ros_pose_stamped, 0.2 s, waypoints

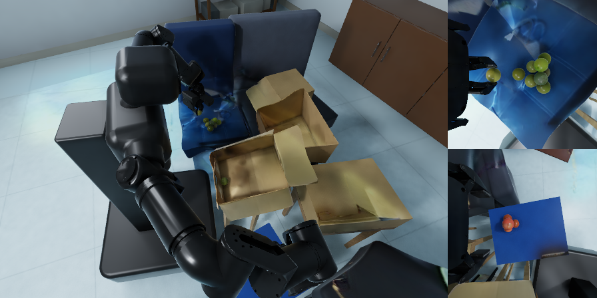R 352 -483 215, 0 0 -100, -3 100 0, 105. L 254 534 57, 0 0 -100, -85 -53 0, 34. Camera 110 -566 1126, 17 57 -80, 96 -28 0
right_pose: {position: {x: 0.3518, y: -0.4834, z: 0.2153}, orientation: {x: 0.013, y: -1.000, z: -0.001, w: 0.002}}
right_gripper: {position: 0.1046}
left_pose: {position: {x: 0.2536, y: 0.5343, z: 0.0571}, orientation: {x: 0.874, y: -0.486, z: 0.001, w: 0.000}}
left_gripper: {position: 0.0345}

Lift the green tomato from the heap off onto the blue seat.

right_pose: {position: {x: 0.3520, y: -0.4834, z: 0.2153}, orientation: {x: 0.013, y: -1.000, z: -0.001, w: 0.002}}
left_pose: {position: {x: 0.2521, y: 0.5359, z: 0.0562}, orientation: {x: 0.874, y: -0.486, z: 0.000, w: 0.000}}
left_gripper: {position: 0.0294}
